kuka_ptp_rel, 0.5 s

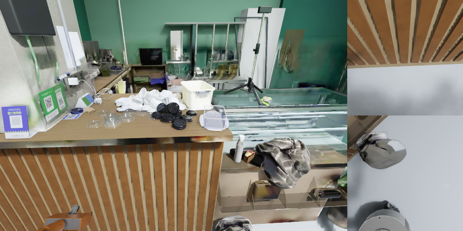R joints 100 25 -79 -98 111 88 64, 481 -653 199, 24 -19 -95, -61 -79 0, 84. L joints 73 97 -94 -82 10 44 -16, 651 475 -330, 74 2 -67, 1 -100 -2, 84. Base. Head 0 25. Camera 109 0 468, 91 1 -42, 1 -100 -1

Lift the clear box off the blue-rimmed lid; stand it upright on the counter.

R: PTP_REL {A1 -0.04, A2 0.03, A3 0.02, A4 0.03, A5 0.01, A6 -0.06, A7 0.00}
L: GRIP(83.6)
SET_base({forward 23.5, left 0.0, turn_left 2.09})
